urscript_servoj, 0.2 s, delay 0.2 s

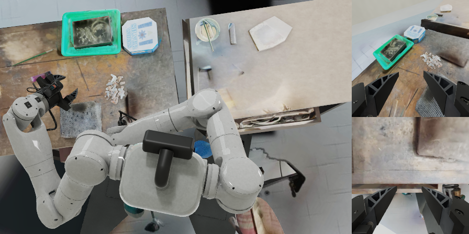R joints -33 -108 -28 -91 145 -12 -78, 94 176 7, 10 3 -99, 32 -95 0, 60. L joints 130 -72 -146 -122 6 22 -77, 249 409 157, 62 -27 -73, -55 -82 -16, 67. Camera -33 -38 1691, 15 3 -99, 19 -98 0
servoj([-0.5758, -1.8821, -0.4907, -1.5912, 2.5339, -0.2182, -1.3592]) # right
rq_move(84) # right
servoj([2.2758, -1.2485, -2.5521, -2.1329, 0.1117, 0.3833, -1.3514]) # left
rq_move(65) # left

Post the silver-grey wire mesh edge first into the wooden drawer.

servoj([-0.3523, -1.6936, -0.3064, -1.8336, 2.7558, -0.1353, -1.4293]) # right
rq_move(63) # right
servoj([2.4858, -0.9530, -2.3049, -2.2757, 0.4480, 0.3494, -1.2334]) # left
rq_move(178) # left
